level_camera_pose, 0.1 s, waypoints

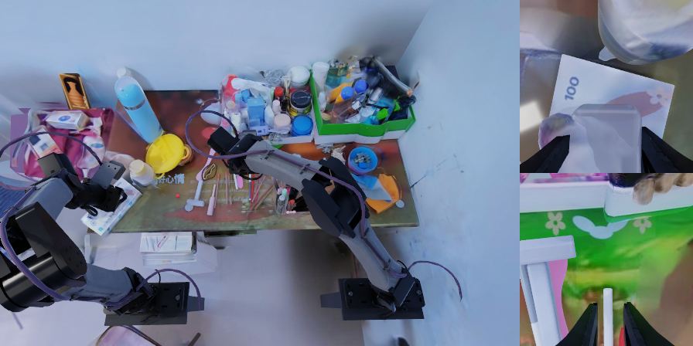R -32 824 410, 8 91 41, 100 -9 0, 17. L -421 801 296, 13 93 34, 93 0 -35, 41. Camera 854, 0 91 42, 100 0 0
R492706353508591541600491500017 L395700324513593534593500465041

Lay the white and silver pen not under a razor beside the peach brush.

R492708352508591541600492498015 L395700324513593534593500465028
